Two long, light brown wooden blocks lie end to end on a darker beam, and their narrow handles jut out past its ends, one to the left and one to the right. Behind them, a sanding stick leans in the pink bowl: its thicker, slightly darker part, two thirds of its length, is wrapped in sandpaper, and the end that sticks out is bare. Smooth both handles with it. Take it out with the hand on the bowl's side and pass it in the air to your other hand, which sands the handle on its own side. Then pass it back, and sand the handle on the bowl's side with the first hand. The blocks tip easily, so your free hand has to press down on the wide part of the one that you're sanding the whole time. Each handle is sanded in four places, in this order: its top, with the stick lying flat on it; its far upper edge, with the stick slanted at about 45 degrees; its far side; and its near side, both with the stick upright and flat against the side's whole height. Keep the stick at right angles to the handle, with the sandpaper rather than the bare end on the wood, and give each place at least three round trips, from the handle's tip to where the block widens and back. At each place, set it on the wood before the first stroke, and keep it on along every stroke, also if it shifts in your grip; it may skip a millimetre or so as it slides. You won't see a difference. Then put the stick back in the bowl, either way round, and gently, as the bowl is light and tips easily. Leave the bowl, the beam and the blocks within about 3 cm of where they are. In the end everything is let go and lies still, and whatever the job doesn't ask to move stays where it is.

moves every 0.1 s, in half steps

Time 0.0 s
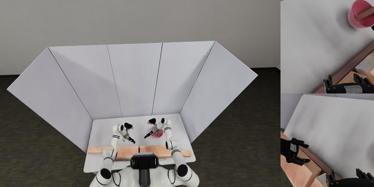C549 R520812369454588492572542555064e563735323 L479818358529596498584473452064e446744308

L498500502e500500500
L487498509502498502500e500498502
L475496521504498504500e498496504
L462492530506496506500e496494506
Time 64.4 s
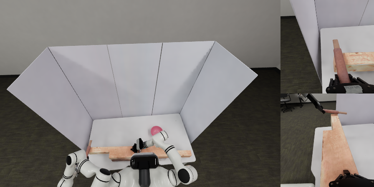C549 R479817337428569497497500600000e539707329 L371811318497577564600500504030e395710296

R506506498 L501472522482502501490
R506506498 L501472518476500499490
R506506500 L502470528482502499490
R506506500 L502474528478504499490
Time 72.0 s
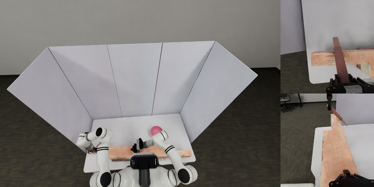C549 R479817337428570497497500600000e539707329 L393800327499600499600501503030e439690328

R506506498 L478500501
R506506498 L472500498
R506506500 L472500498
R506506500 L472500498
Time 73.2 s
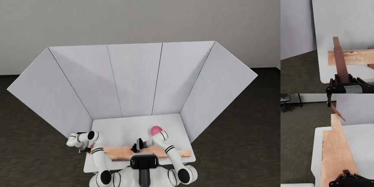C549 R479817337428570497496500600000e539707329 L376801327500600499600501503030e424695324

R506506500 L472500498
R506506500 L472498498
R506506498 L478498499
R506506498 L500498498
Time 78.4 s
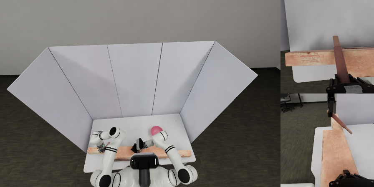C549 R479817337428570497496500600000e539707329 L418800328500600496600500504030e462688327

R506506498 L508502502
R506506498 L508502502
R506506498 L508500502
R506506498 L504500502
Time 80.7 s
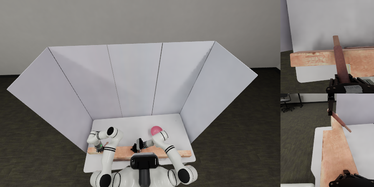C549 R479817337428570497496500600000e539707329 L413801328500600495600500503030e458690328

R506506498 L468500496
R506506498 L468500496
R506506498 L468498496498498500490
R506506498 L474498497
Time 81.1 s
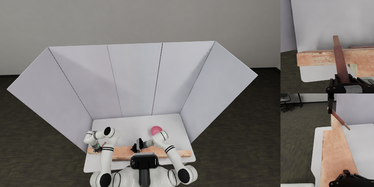C549 R479817337428570497496500600000e539707329 L407800328500600494600500503030e452691329

R506506498 L476500497
R506506498 L472500494
R506506498 L466498494
R506506498 L468498494
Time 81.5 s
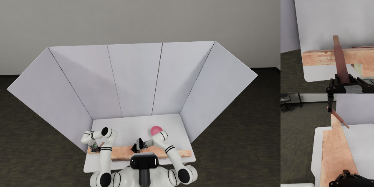C549 R479817337428570497496500600000e539707329 L401801327500600494600500503030e447692329

R506506498 L468500496
R506506498 L468500496
R506506498 L468498494
R506506498 L474498495
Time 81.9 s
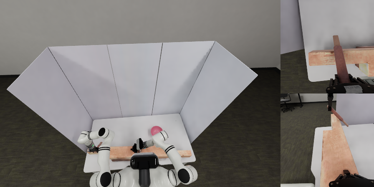C549 R479817337428570497496500600000e539707329 L395801327500600494600500503030e442693328

R506506498 L474498495
R506506498 L470498496
R506506498 L466498496
R506506498 L468500494
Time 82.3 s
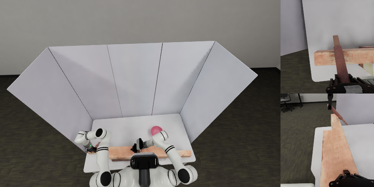C549 R479817337428570497496500600000e539707329 L390801327500600494600500503030e437695328

R506506498 L468500494
R506506498 L466498494
R506506498 L466498494
R506506498 L474498493
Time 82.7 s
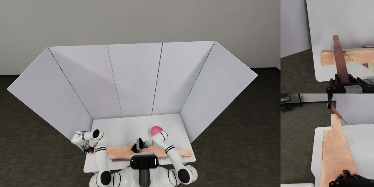C549 R479817337428570497496500600000e539707329 L384801327500600494600500503030e431696326

R506506498 L474498493498498500490
R506506498 L470498494
R506506498 L464498494
R506506498 L466498492
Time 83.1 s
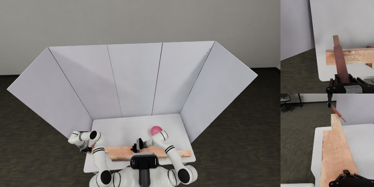C549 R479817337428570497496500600000e539707329 L378801327500600494600500503030e426698325

R506506498 L466498492
R506506498 L466498492
R506506498 L466498492
R506506498 L472498492
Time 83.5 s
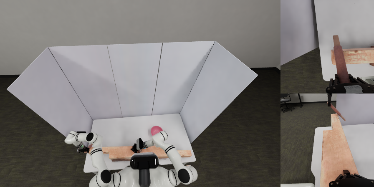C549 R479817337428570497496500600000e539707329 L373801327500600494600500503030e421700323

R506506498 L496496496498498500490
R506506498 L518496497496498500490
R506506498 L516498499
R506506498 L518500499
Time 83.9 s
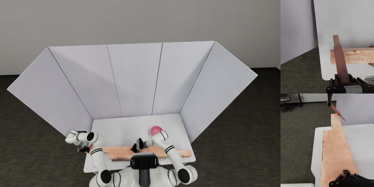C549 R479817337428570497496500600000e539707329 L375800326500600492600500504030e423699323

R506506498 L522498497
R506506498 L530500500
R506506498 L530500500
R506506498 L528500500
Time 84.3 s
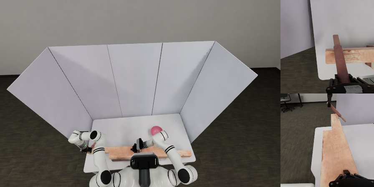C549 R479817337428570497496500600000e539707329 L380800326500600492600500504030e428698325

R506506498 L528500502
R506506498 L530500502
R506506498 L524500501
R506506498 L522500501
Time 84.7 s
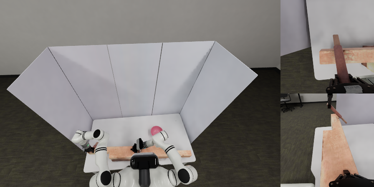C549 R479817337428570497496500600000e539707329 L386800326500600492600500504030e434697327

R506506498 L526500499
R506506498 L530500502
R506506498 L530500502
R506506498 L528500502
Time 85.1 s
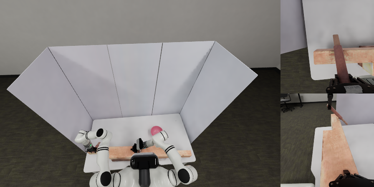C549 R479817337428570497496500600000e539707329 L391800327500600492600500504030e438696328

R506506498 L530500502
R506506498 L530500502
R506506498 L524500499
R506506498 L522500499
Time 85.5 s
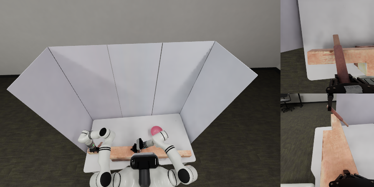C549 R479817337428570497496500600000e539707329 L397800327500600492600500504030e444695329

R506506498 L524500501
R506506498 L530500502
R506506498 L530500502
R506506498 L528500500498500500490
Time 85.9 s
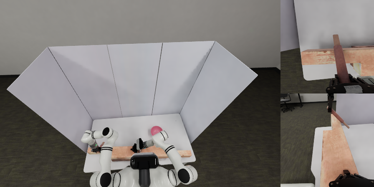C549 R479817337428570497496500600000e539707329 L403800327500600492600500504030e449694329

R506506498 L528500502
R506506498 L530500500
R506506498 L524500499
R506506498 L522500499
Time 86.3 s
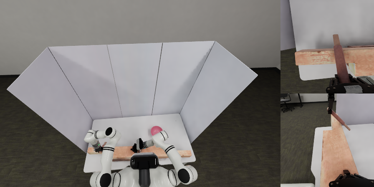C549 R479817337428570497496500600000e539707329 L408800327501600491600500504030e454693329

R506506498 L524500499
R506506498 L530500502
R506506498 L530500502
R506506498 L528500500
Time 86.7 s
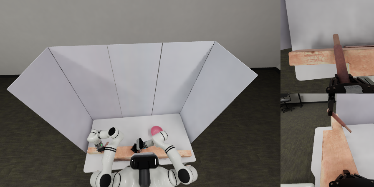C549 R479817337428570497496500600000e539707329 L414800327501600491600500504030e459693328

R506506498 L528500500
R506506498 L528500502
R506506498 L522500501
R506506498 L498500498
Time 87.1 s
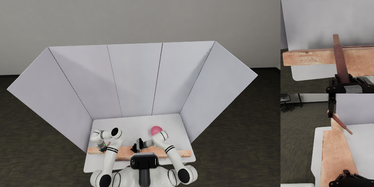C549 R479817337428570497496500600000e539707329 L419801328501600491600500504030e464692327

R506506498 L478502495
R506506498 L480502495
R506506498 L478500497
R506506498 L472500496
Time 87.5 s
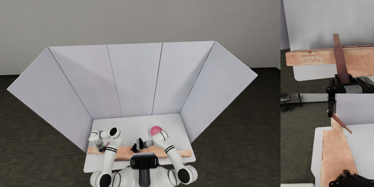C549 R479817337428570497496500600000e539707329 L416801327501600491600500503030e461693328

R506506498 L466498496498500500490
R506506498 L468498496
R506506498 L468500496
R506506498 L470500494
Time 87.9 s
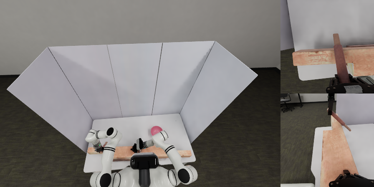C549 R479817337428570497496500600000e539707329 L409801327501600491600500503030e455694329

R506506498 L468498494
R506506498 L474498497
R506506498 L474498497
R506506498 L472500496
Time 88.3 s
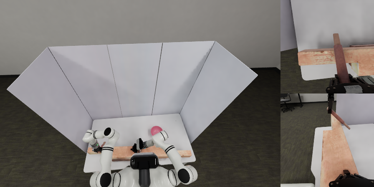C549 R479817337428570497496500600000e539707329 L404801327501600491600500503030e450695329

R506506498 L466498494
R506506498 L468498494
R506506498 L468498496
R506506498 L468500496
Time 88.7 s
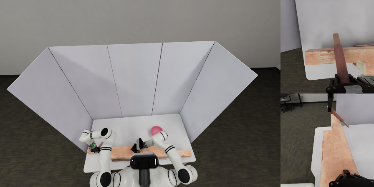C549 R479817337428570497496500600000e539707329 L398801327501600491600500503030e445696329

R506506498 L468500496
R506506498 L474498495
R506506498 L474498495498498502490
R506506498 L470498494
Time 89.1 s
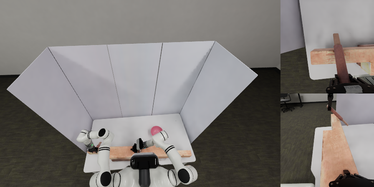C549 R479817337428570497496500600000e539707329 L393801327500600490600500503030e441697328

R506506498 L466498494
R506506498 L466498494
R506506498 L466498494
R506506498 L468498494
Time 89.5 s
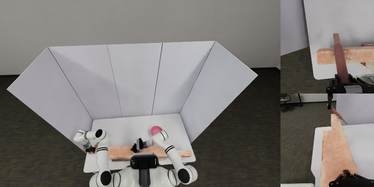C549 R479817337428570497496500600000e539707329 L387801326500600490600500503030e435698327

R506506498 L466498494
R506506498 L474498495
R506506498 L472498492
R506506498 L470498494
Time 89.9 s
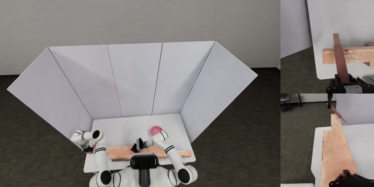C549 R479817337428570497496500600000e539707329 L382801326500600490600500503030e430700326

R506506498 L466498494
R506506498 L466498494
R506506498 L466498492
R506506498 L466498492
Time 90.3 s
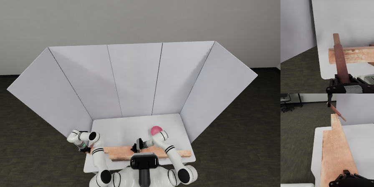C549 R479817337428570497496500600000e539707329 L376801326500600490600500503030e424701324

R506506498 L466498492
R506506500 L472498492
R506506498 L496498492496498500490
R506506498 L518496495
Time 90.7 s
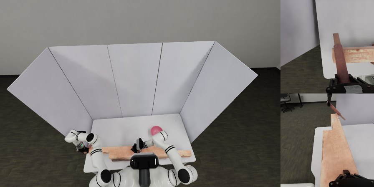C549 R479817337428570497496500600000e539707329 L372801326500599490600500504030e421702322

R506506498 L528498498
R506506498 L530500500
R506506498 L528500500
R506506498 L528498500498500500490
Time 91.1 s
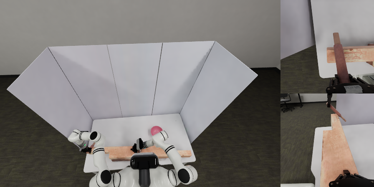C549 R479817337428570497496500600000e539707329 L379801326501599488600500504030e427701325

R506506498 L528498502
R506506498 L522498501496500500490
R506506498 L520500501
R506506498 L524500499
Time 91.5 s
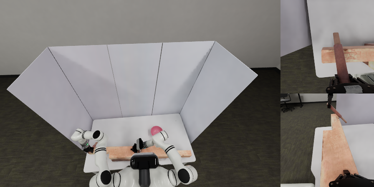C549 R479817337428570497496500600000e539707329 L383801326501599487600500504030e431700326

R506506498 L528500498
R506506498 L530500500
R506506498 L530500502
R506506498 L530500502
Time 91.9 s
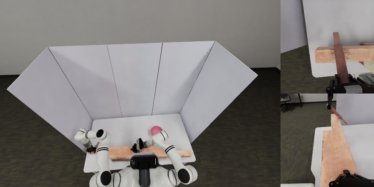C549 R479817337428570497496500600000e539707329 L390801326501599487600500504030e437699328

R506506498 L530500502
R506506498 L530500502
R506506498 L520500501
R506506498 L518500499
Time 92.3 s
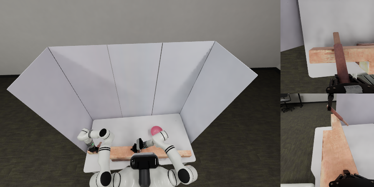C549 R479817337428570497496500600000e539707329 L395801326501599487600500504030e443698329

R506506498 L524500499
R506506498 L530500502
R506506498 L530500502
R506506498 L528500502
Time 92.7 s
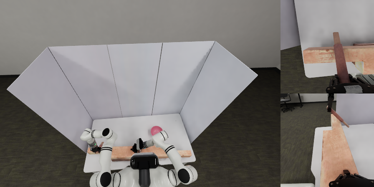C549 R479817337428570497496500600000e539707329 L401801326501599487600500504030e448698329

R506506498 L528500502
R506506498 L528500500
R506506498 L530500500
R506506498 L520500501
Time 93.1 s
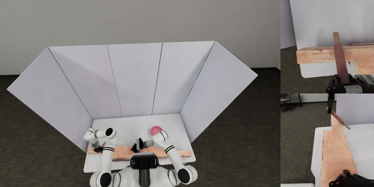C549 R479817337428570497496500600000e539707329 L407801327501599487600500504030e453697329

R506506498 L520500501
R506506498 L524500499
R506506498 L530500500
R506506498 L528500502
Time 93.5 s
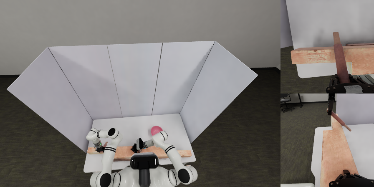C549 R479817337428570497496500600000e539707329 L412801327501599487600500504030e458696328

R506506498 L528500502
R506506498 L528500502
R506506498 L528500500
R506506498 L528500500
